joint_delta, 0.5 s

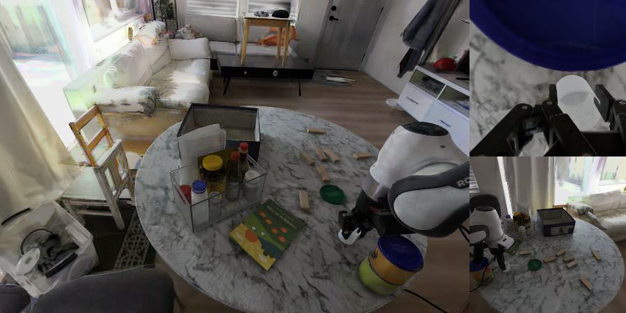R joints -4 10 -4 -147 2 159 21, 442 -60 40, 0 0 -100, 50 86 0, 45. Camera 380 451 578, 59 -51 -62, -61 -79 7

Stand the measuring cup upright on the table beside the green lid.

R501457497494492462505460
